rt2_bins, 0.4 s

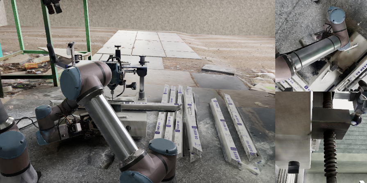R 321 4 149, 42 -91 7, 1 9 100, 76. L 261 158 714, 10 -25 -96, 78 63 -8, 87. Camera -765 -224 772, 93 2 -37, 3 -100 1

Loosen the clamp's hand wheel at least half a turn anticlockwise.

0 129 126 129 127 128 128 0 128 128 128 128 128 128 0
